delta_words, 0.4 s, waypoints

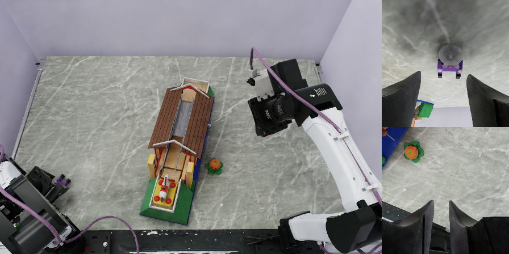R 213 732 446, -23 89 41, 89 2 45, 19. L -384 937 357, 13 98 18, -82 0 58, 59. Camera 974, 3 85 52, 100 -3 0

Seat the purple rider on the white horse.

R right 0 tipaway 0 open 1 L left 3 down 21 away 7 tipaway 1 cw 1 open 1
